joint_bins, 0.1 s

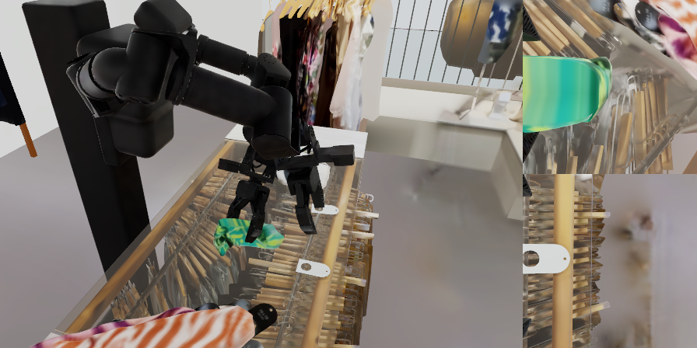R joints 58 -145 -43 -83 -156 36 -35, 571 -223 152, 30 0 -95, 0 -100 0, 103. L joints 102 169 78 -90 30 23 -32, 359 -220 48, -9 -62 -78, -83 48 -28, 81. Camera 660 -958 759, -26 81 -53, 95 30 0

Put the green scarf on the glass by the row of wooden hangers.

128 128 128 128 128 128 128 255 130 127 131 127 124 130 126 247
